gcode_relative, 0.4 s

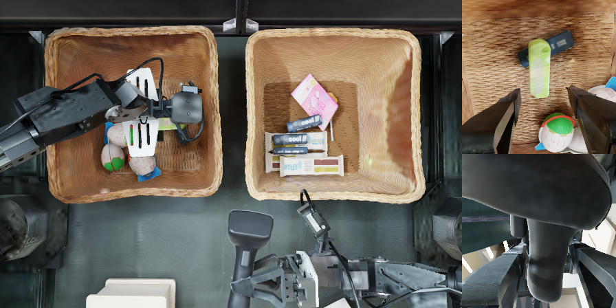R -53 9 240, -1 100 -2, -1 -2 -100, 37. L 215 164 87, 0 -18 -98, -100 -5 1, 43. Camera 115 20 801, 5 0 -100, 1 -100 0

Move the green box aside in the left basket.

T1 G91 G1 X0.0 Y0.0 Z0.0 A0.0 B0.0 C0.0 S0.0
T2 G91 G1 X0.7 Y1.8 Z-43.7 A0.8 B0.1 C-1.0 S43.2
